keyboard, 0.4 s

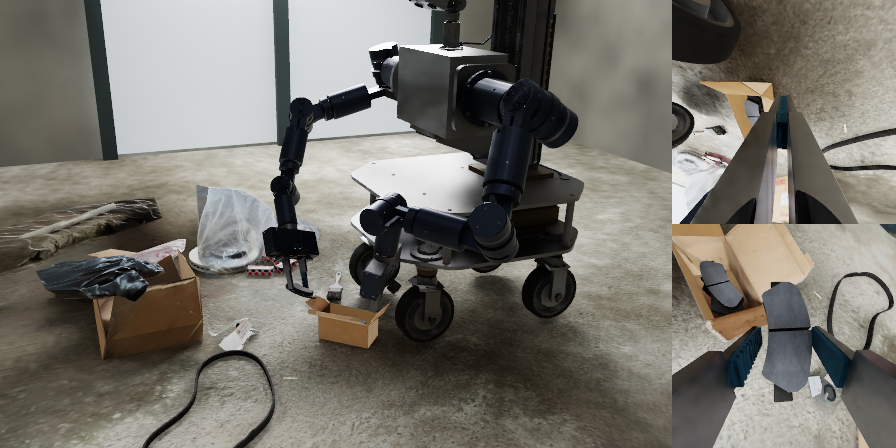R -105 801 1703, 18 75 -64, -75 -32 -58, 45. L 96 782 1530, -12 97 23, -41 16 -90, 0. Camera 944, 0 34 94, 100 0 0

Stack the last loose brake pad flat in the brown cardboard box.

R> d84 f12 s20 i4 q13 l2 x45 L> s2
